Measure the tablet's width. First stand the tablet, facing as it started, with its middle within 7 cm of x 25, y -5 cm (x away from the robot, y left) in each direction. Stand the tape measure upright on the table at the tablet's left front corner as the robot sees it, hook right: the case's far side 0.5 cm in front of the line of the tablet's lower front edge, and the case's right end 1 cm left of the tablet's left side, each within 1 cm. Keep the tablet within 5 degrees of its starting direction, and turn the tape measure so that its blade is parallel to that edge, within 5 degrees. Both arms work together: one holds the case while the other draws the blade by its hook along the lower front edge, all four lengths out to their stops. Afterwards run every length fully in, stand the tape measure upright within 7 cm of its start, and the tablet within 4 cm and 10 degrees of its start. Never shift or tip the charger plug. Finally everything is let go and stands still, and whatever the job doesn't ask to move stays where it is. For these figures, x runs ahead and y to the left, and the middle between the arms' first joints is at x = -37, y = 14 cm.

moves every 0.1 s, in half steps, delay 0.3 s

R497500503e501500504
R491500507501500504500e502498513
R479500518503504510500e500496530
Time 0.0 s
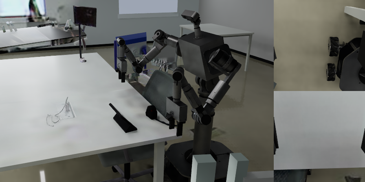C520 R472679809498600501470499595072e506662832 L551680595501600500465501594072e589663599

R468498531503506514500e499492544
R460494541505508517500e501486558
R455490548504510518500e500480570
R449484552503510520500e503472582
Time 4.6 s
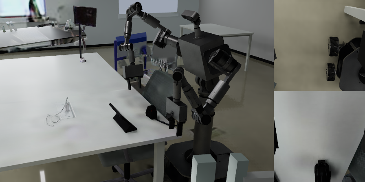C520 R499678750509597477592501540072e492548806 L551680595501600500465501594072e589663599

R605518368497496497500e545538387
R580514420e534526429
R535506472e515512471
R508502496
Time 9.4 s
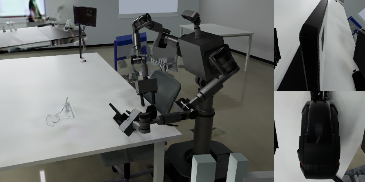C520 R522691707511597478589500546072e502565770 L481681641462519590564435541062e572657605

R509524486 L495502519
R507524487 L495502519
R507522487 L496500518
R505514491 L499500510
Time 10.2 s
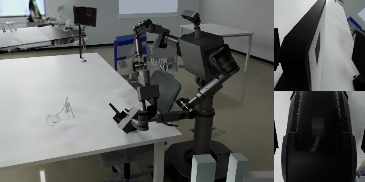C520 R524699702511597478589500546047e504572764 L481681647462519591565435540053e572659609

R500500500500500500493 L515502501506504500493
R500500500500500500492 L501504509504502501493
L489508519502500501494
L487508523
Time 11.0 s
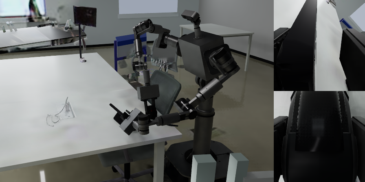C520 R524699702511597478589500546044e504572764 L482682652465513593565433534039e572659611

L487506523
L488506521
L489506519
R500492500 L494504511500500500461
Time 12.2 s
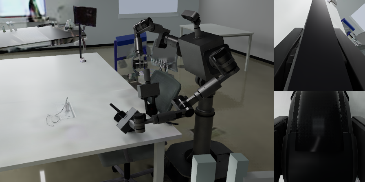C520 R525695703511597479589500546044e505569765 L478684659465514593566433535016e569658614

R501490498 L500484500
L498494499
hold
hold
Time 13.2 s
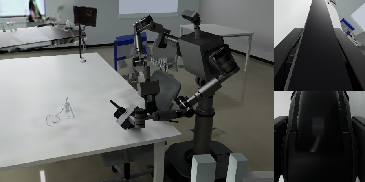C520 R524692703511597479589500546044e505567766 L478679660465514593565433535016e570659616

L443512624500488500490e491502561
L446506632500486500490e492500565
L455500631500486500490e496500564
L466496618499488502490e496498558
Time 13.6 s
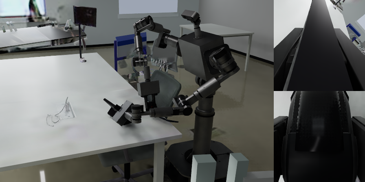C520 R524692703511597479589500546044e505567766 L465681680456515589561433542016e568659625

L480494593499492502490e496496545
L490494556e497496526
L498496523e499498510
hold
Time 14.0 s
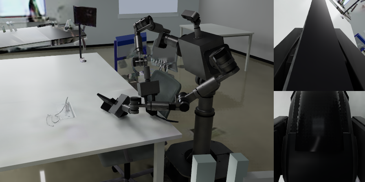C520 R524692703511597479589500546044e505567766 L457681704448515584557433548016e567659636

hold
hold
hold
L496512499
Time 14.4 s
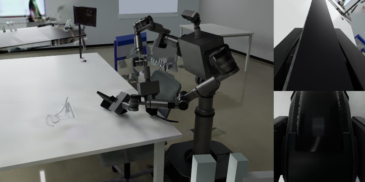C520 R524692703511597479589500546044e505567766 L457680708448515584557433547016e566658639

L494524498502502501490
L496518499
L496512499
L500516500
L500510500500502500540
L500502500498502499540e494494492
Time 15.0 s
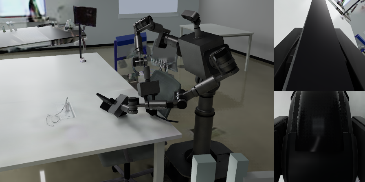C520 R524692703511597479589500546044e505567766 L456684707448514584558433547016e564656638

L498498499497500501539
L503504499499500502517
hold
hold
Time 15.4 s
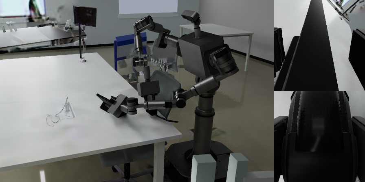C520 R524692703511597479589500546044e505567766 L455683708449513585559433545069e563655638

hold
hold
L508508494491500501500
L515516486483498505500
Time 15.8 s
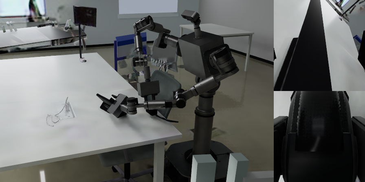C520 R524692703511597479589500546044e505567766 L455683707449513585559433546072e564656637

L518516485480498508500
L519516490483500505500
L517514489486500503500
L517518487483498505500
L520520486481498506500e527518473
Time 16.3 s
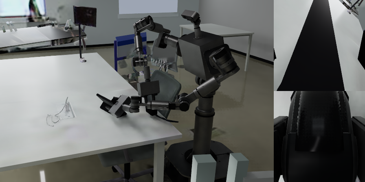C520 R524692703511597479589500546044e505567766 L459686704447521582561442554072e569661636

L517516487485500505500e520512469
L517518487483500505500
L518518485482498504500
L520518486481498506500
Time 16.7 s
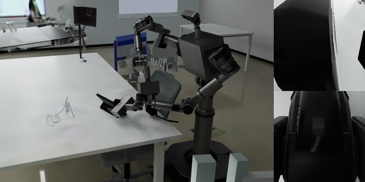C520 R524692703511597479589500546044e505567766 L462690702445529578562452562072e575664632

L517516489485498505500
L498508489493500502500
L482500485e480484478
L476498483e476482479
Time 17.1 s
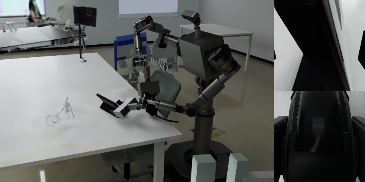C520 R524692703511597479589500546044e505567766 L466693699443537573563463568072e578666629

L476496483
L476496485
L479498486
L479496488
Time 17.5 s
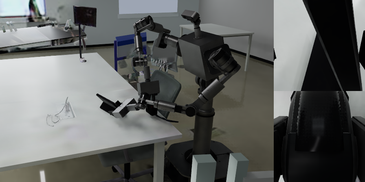C520 R524692703511597479589500546044e505567766 L462693696443538573563462568072e575664627

L474496489
L472496488
L484496492
L483496494
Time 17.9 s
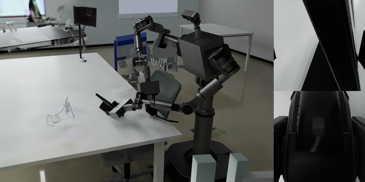C520 R524692703511597479589500546044e505567766 L457692694443538573563463568072e571661627

L477498492
L474496491
L483496494
L501490490
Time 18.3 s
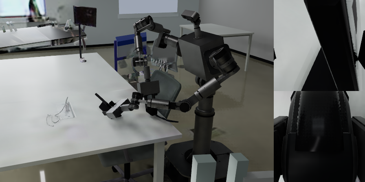C520 R524692703511597479589500546044e505567766 L453692692443538573563463568073e567657627

L514488484
L515490482
L515488482
L514490486e513506475
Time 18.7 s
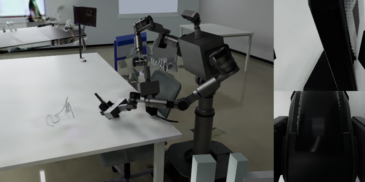C520 R524692703511597479589500546044e505567766 L452690689443537573563463568073e565656626

L514492486e513506475
L515490482
L516488480
L517486483
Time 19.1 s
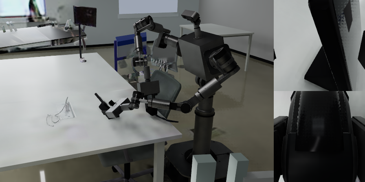C520 R524692703511597479589500546044e505567766 L455687686443537573563463568073e569658621

L514490486
L505498493
L501500498
hold
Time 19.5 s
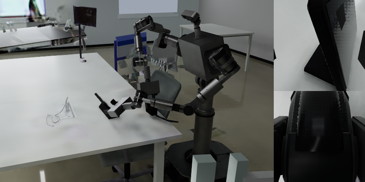C520 R524692703511597479589500546044e505567766 L458685682443537573563463568073e571659618

hold
L512498496497506503500e505500491
L545494486484520509500e515500469
L582494472467534516500e526500446
L613500462457544519500e535496432
L627508459455546518500e538494429
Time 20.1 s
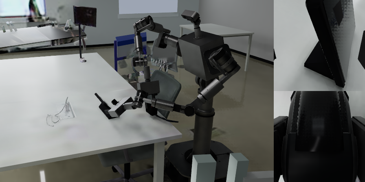C520 R524692703511597479589500546044e505567766 L462684681447540575569469566073e574659613

L615514458459542513500e534492440
L577512475474528508500e521494465
L527506489490508503500e510498484
L505502498
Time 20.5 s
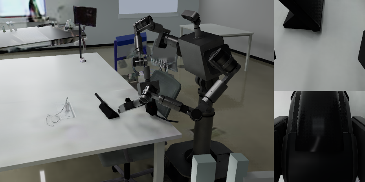C520 R524692703511597479589500546044e505567766 L488685673467559574590497543073e579659602

hold
hold
hold
R485500495e492506504
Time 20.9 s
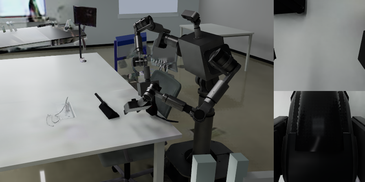C520 R524692703511597479589500546044e504568766 L492686672469561572592500540073e582658598

R443498482500502500490e474520512
R396500475498506499490e458536523
R363504485498508499490e449546530
R354508503502508501490e449550535
R373510516502508501490e459544532
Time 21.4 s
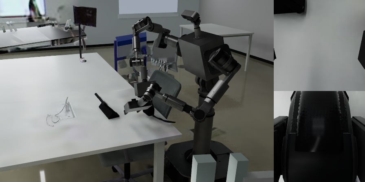C520 R513692699511597478589500545044e500572769 L492686672469561572592500540073e582658598

R417506513500506500490e474528520
R471504509e490512509
R496502501
hold
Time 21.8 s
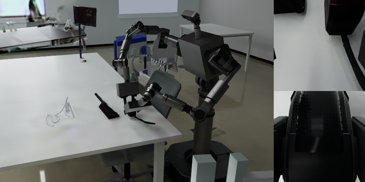C520 R486693701509597478592500540044e492579774 L492686672469561572592500540073e582658598

hold
hold
hold
R501502490
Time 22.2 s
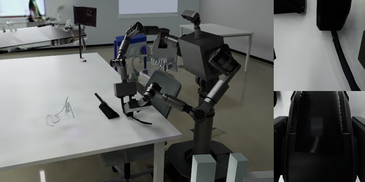C520 R486693701509597478592500540044e491581774 L492686672469561572592500540073e582658598

R501506479
R502508477
R501506479e500528494
R502506482e499528496
R501506485
R501504485
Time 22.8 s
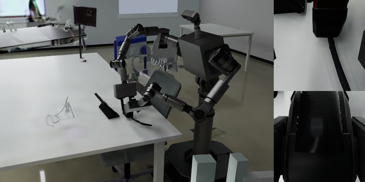C520 R486694697509597479591501541044e492584772 L492686672469561572592500540073e582658598

R500504487
R502504488
R500504487
R500504489
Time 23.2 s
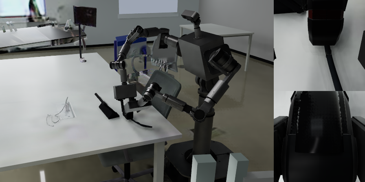C520 R486695694509597478592500540044e493588770 L492686672469561572592500540073e582658598

R501504492
R503502492
R503502492
R500502494
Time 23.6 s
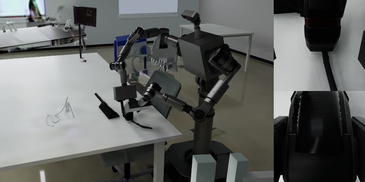C520 R486696691509597478592500540044e494590769 L492686672469561572592500540073e582658598

R499502496
R501502496
R501504498
R499504497
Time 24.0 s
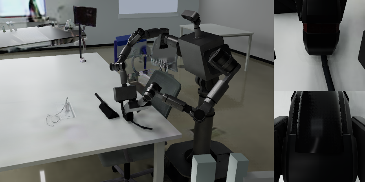C520 R486696690509597478592500540044e495592767 L492686672469561572592500540073e582658598

R499504497
R501504498
R501504498
R501506498
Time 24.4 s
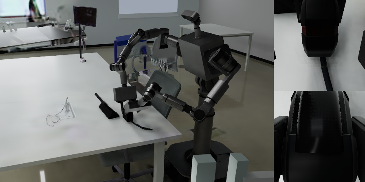C520 R486697689509597478592500540044e496593767 L492686672469561572592500540073e582658598

R501506498
R501504498
R499504497
R501504498
